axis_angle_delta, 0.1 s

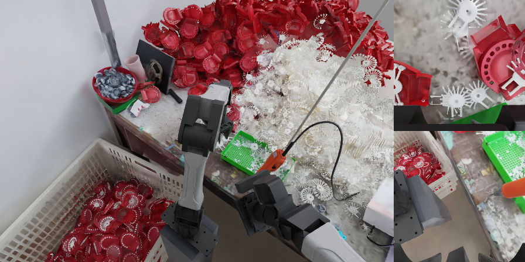R 108 42 557, 23 50 -83, 91 -41 0, 55. L 343 308 489, 10 8 -99, 94 -32 7, 33. Camera -202 7 1302, 49 39 -78, 62 -78 0

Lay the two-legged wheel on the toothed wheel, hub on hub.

right position: 0.0 0.0 0.0; rotation: 0.15 -0.25 -0.96 0.1
left position: -0.3 -0.2 -1.3; rotation: -0.37 0.93 0.03 2.8; gripper: 3.4
